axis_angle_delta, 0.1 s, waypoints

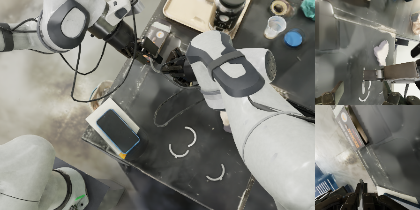R 477 120 160, -7 68 -72, -45 -67 -59, 7. L 473 165 189, 6 -71 -70, 6 -70 71, 71. Camera 159 -15 1009, 23 12 -97, 46 -89 0

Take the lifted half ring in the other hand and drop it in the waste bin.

right position: 0.1 0.0 0.0; rotation: 0.39 -0.75 0.53 0.6; gripper: 0.5
left position: -0.1 0.1 -0.2; rotation: 0.97 0.01 -0.25 0.4; gripper: 3.1
